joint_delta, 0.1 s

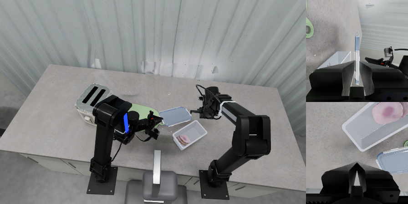R joints 4 89 54 -38 2 4, 317 -240 155, 25 0 -97, 2 100 0, 0. L joints -27 116 22 78 35 96, 293 -7 149, 43 -87 -24, 20 -17 97, 9. Camera -169 36 984, 57 0 -82, 4 -100 2

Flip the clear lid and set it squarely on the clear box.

R499498500501501500500 L395530473580370520491
